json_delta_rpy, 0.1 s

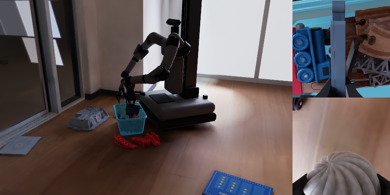R 359 -327 74, 0 19 -98, 89 -45 -9, 61. L 366 -9 165, -9 5 -100, 25 97 2, 11. Base. Camera 890 1773 908, -32 -88 -34, -94 34 0

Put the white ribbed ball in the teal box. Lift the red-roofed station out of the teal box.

{"right": {"position": {"x": -1.9, "y": 0.8, "z": 3.4}, "rotation": {"roll": 0.0, "pitch": 0.2, "yaw": 0.0}, "grip": 0.23}, "left": {"position": {"x": 0.9, "y": 0.2, "z": 12.3}, "rotation": {"roll": -0.1, "pitch": -0.2, "yaw": 0.0}, "grip": 0.00}}
